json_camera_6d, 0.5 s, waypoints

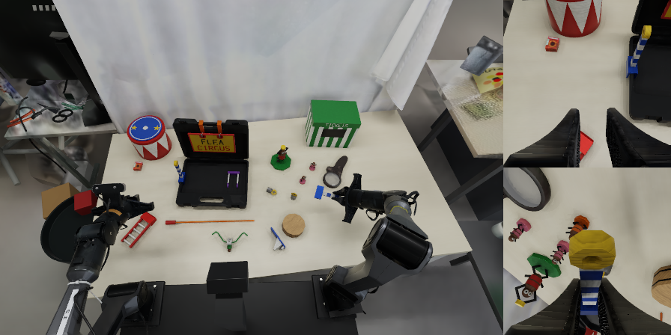R 299 102 922, -44 3 90, -29 94 -17, 13. L -364 96 804, -7 -25 97, 99 -9 5, 21. Camera 950, 0 -54 -84
{"right": {"position": [0.299, 0.102, 0.922], "rotation": [0.849, 0.332, 0.411, -0.287, 0.943, -0.170], "gripper": 0.013}, "left": {"position": [-0.364, 0.096, 0.804], "rotation": [-0.072, -0.964, -0.255, 0.995, -0.088, 0.053], "gripper": 0.021}}

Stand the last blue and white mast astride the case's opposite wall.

{"right": {"position": [0.271, 0.066, 0.925], "rotation": [0.846, -0.103, 0.523, 0.104, 0.994, 0.028], "gripper": 0.000}, "left": {"position": [-0.364, 0.096, 0.804], "rotation": [-0.072, -0.964, -0.256, 0.995, -0.088, 0.054], "gripper": 0.022}}
